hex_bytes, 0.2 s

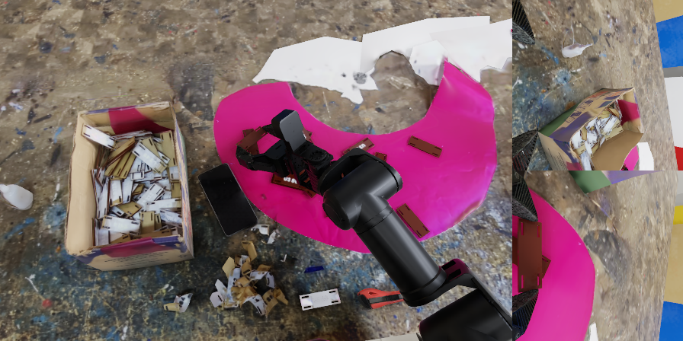R -16 737 449, -58 50 64, 74 1 67, 79. L -477 516 46, 18 59 79, 98 -2 -22, 95. Camera 757, 0 90 44, 100 0 0

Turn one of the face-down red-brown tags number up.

7FC7FC8008008008003FE800800800800800800000
